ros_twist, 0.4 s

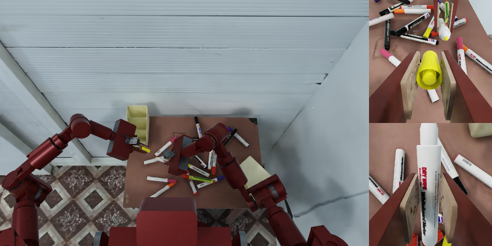R 399 30 111, 7 50 -86, 99 -16 -1, 15. L 434 125 153, -12 -76 -64, -99 15 0, 15. Camera -1 -21 1282, 44 -1 -90, 0 -100 1

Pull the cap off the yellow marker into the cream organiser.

right_twist: {linear: {x: -0.050, y: -0.007, z: -0.019}, angular: {x: -0.18, y: 0.03, z: 0.07}}
right_gripper: {position: 0.000}
left_twist: {linear: {x: 0.043, y: 0.032, z: -0.014}, angular: {x: 0.45, y: -0.10, z: 0.09}}
left_gripper: {position: 0.000}
